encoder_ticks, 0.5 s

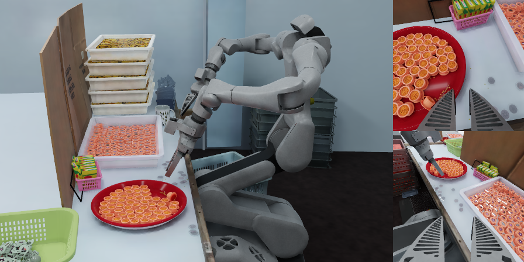R joints -110 -83 26 -139 67 -46 18, 444 -129 188, 45 57 -69, 84 -54 11, 64. L joints 23 70 72 -115 -124 43 52, 557 232 80, 45 -9 -89, -14 -99 4, 31. Camera 616 1848 833, -10 -93 -34, -99 10 0
794,1108,2340,470,2810,1525,2250,64,2307,2850,2867,741,636,2536,2636,31

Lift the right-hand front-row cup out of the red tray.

794,1108,2340,470,2810,1525,2250,66,1784,2721,3603,676,360,1854,2769,32
